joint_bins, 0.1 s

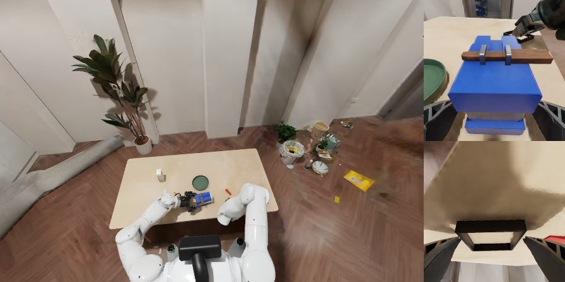R joints 8 -76 -70 -101 8 55 30, 443 -260 21, 53 -47 -71, 66 75 1, 79. L joints 43 -52 -14 -65 -42 -7 -43, 474 31 30, 18 -85 -49, -98 -20 -1, 79. Camera -78 -30 1257, 68 -5 -73, -7 -100 0

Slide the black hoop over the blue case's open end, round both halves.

127 128 128 130 128 127 128 255 128 126 128 130 128 128 128 255
